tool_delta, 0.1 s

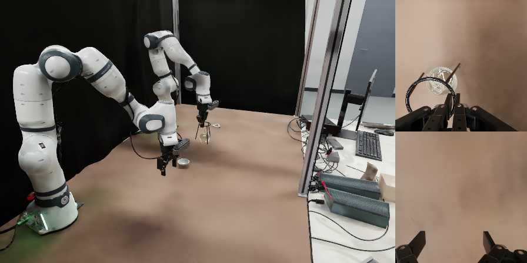R -140 663 1032, 0 100 -3, -48 -2 -88, 88. L 32 625 1540, -1 100 -1, -47 -1 -88, 9. Camera 767, 0 40 92, 100 0 0

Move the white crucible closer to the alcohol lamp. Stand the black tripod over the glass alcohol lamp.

R495517492502498499500 L505503510502501501491
